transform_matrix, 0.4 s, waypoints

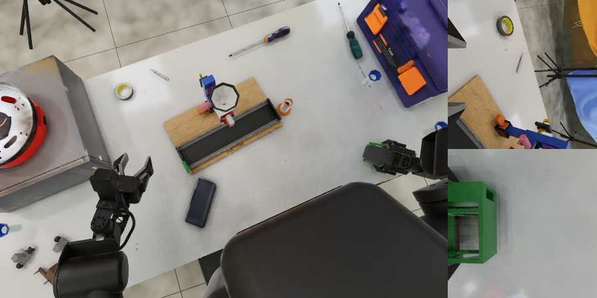R 97 -515 19, 26 -19 -95, 76 -56 32, 68. L 341 236 191, 75 -40 -53, -47 -88 0, 59. Camera 158 49 893, 18 -7 -98, -36 -93 0
right matrix: 0.595 0.762 0.256 0.097 0.804 -0.565 -0.188 -0.515 0.001 0.317 -0.948 0.019; gripper: 0.068
left matrix: 0.466 -0.471 0.749 0.341 -0.248 -0.882 -0.401 0.236 0.850 0.002 -0.528 0.191; gripper: 0.059

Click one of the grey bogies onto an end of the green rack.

right matrix: 0.592 0.766 0.252 0.098 0.806 -0.561 -0.187 -0.513 -0.002 0.314 -0.950 0.023; gripper: 0.027
left matrix: 0.472 -0.444 0.762 0.337 -0.233 -0.896 -0.378 0.246 0.851 0.001 -0.526 0.189; gripper: 0.060
